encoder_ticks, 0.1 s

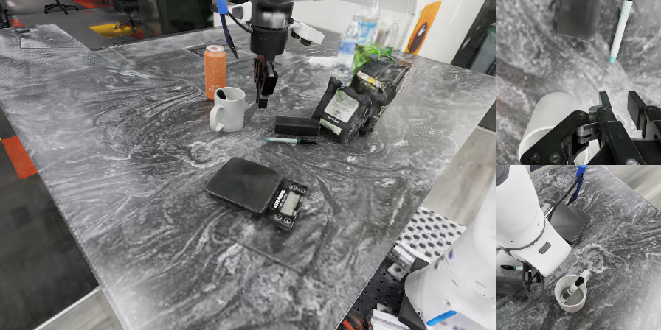R joints 17 0 -24 -118 4 115 -56, 533 -52 110, -4 6 -100, -72 69 7, 24. Camera 221 469 420, 41 -64 -65, -81 -59 6
2242,2049,1774,707,2092,3360,1410,24

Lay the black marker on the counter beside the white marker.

2216,2032,1734,707,2306,3388,1112,24
